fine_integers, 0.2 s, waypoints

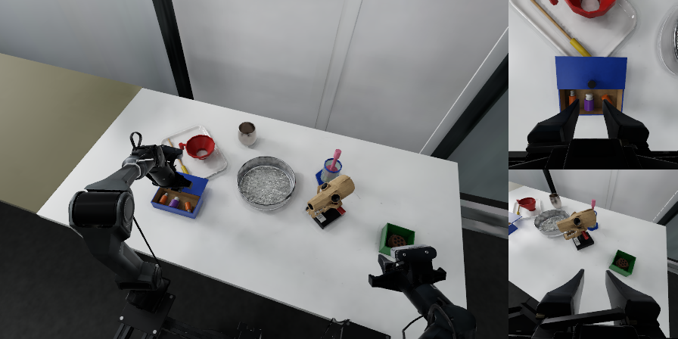R 225 -279 210, 70 31 -65, 41 -91 0, 34. L 297 373 96, 19 1 -98, 3 -100 0, 39. Camera -109 -50 928, 55 19 -82, 33 -95 -1
22483,-27927,21014,-26451,-5658,-12237,3352,29681,37340,9588,-31225,-400,-2942,3931

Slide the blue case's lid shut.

22470,-27934,20985,-26461,-5645,-12209,3349,30891,37366,10540,-31133,-535,-3494,4052
